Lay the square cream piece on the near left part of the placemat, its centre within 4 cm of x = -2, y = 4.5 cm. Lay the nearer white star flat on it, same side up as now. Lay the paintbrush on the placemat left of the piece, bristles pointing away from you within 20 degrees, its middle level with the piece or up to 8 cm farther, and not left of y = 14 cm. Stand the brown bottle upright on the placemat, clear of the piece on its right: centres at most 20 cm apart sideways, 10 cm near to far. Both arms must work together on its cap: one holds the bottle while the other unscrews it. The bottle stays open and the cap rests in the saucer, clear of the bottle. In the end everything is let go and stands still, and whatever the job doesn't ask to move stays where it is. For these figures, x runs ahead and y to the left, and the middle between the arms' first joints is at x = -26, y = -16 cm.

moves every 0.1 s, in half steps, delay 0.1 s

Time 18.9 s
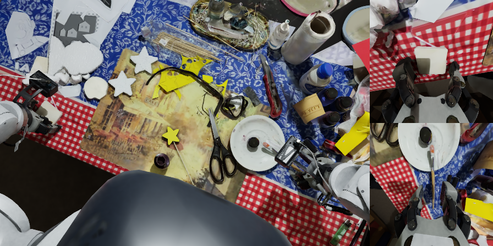C581 R572743259472593524563499577044e610649177 L401761290514598516581498441085e374678208

hold
L501500502500500500460
L501500502500500500460
L502500499499500498471
L502502495497500499483
L502502495497500499483
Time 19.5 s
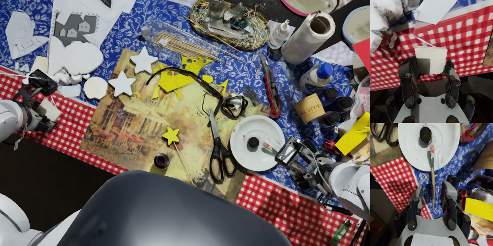C581 R572743259472593524563499577044e610649177 L400760291514598517581499441063e374678208

L502502495499500498482
L503482497
L505462496
L535444495501496502490
L564438487501492502490
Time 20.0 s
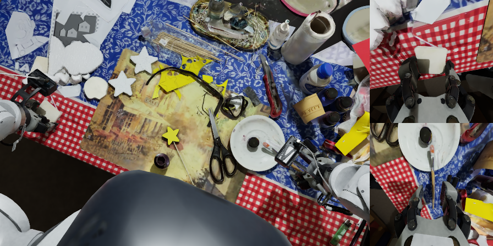C581 R572743259472593524563499577044e610649177 L402756290514598515581498442063e373677208

L604460480501490497490e500504506
L620484477502490499490e502512521
L627496472502492499490
L631494473501492497490
L629494472500490496490e528542543
